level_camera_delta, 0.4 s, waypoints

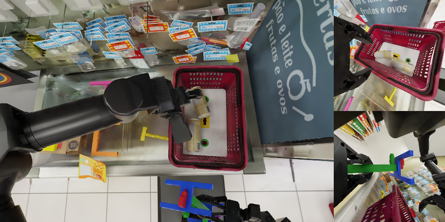R 18 744 -201, -98 2 18, 17 41 90, 29. L -7 627 192, 24 94 25, -92 30 -24, 91. Camera 882, -13 96 24, 99 13 0

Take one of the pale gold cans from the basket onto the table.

R500500500500500500471 L576563519500487498501
